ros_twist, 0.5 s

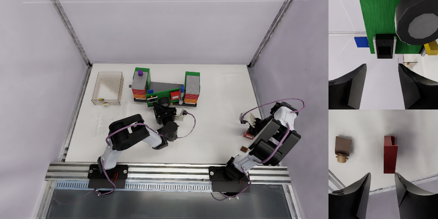R 189 -463 67, 8 24 -97, 93 -37 -1, 42. L 309 66 143, 96 26 1, 1 0 -100, 55. Camera -173 12 956, 50 1 -87, 2 -100 -1

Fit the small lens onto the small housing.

right_twist: {linear: {x: 0.000, y: 0.001, z: -0.005}, angular: {x: 0.00, y: 0.00, z: 0.00}}
right_gripper: {position: 0.042}
left_twist: {linear: {x: 0.000, y: 0.000, z: 0.000}, angular: {x: 0.00, y: 0.00, z: 0.00}}
left_gripper: {position: 0.056}
